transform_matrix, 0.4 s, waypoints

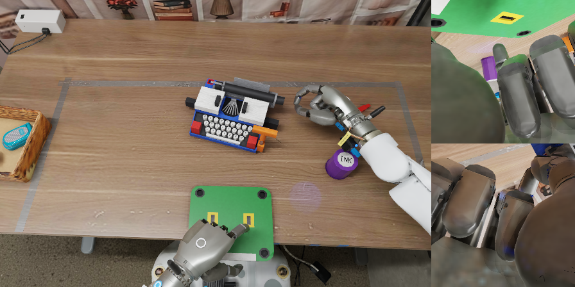R 640 -188 82, 22 74 -64, -96 29 1, 0, tips -51 -160 223, -53 -164 224, -30 -138 134, -6 -138 134, 8 -149 123. L 275 -30 42, 15 -39 -91, 95 -18 24, 68, tips -75 126 222, -75 209 223, -35 150 122, -17 156 123, 5 158 114. Camera 182 13 778, 44 1 -90, 1 -100 -1
right matrix: -0.188 -0.958 0.216 0.640 -0.611 0.286 0.738 -0.188 -0.769 0.007 -0.639 0.082; gripper: 0.000; thumb: -0.051 -0.160 0.223; index: -0.053 -0.164 0.224; middle: -0.030 -0.138 0.134; ring: -0.006 -0.138 0.134; little: 0.008 -0.149 0.123
left matrix: 0.254 0.955 0.155 0.275 0.904 -0.177 -0.389 -0.030 -0.344 0.239 -0.908 0.042; gripper: 0.068; thumb: -0.075 0.126 0.222; index: -0.075 0.209 0.223; middle: -0.035 0.150 0.122; ring: -0.017 0.156 0.123; little: 0.005 0.158 0.114

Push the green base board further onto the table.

right matrix: -0.186 -0.958 0.218 0.641 -0.612 0.287 0.737 -0.189 -0.769 0.003 -0.639 0.081
left matrix: 0.254 0.954 0.156 0.276 0.904 -0.177 -0.390 -0.031 -0.344 0.240 -0.908 0.033; gripper: 0.070; index: -0.075 0.208 0.223
